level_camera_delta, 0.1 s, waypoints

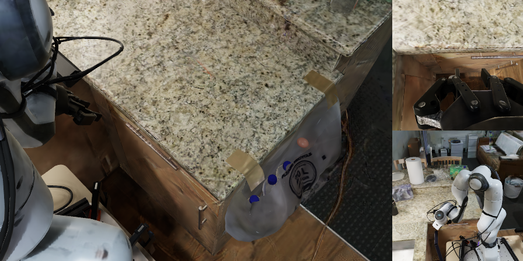R -268 834 542, 43 84 32, 68 -8 -73, 49. Camera 854, 0 86 50, 100 0 0

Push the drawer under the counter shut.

done
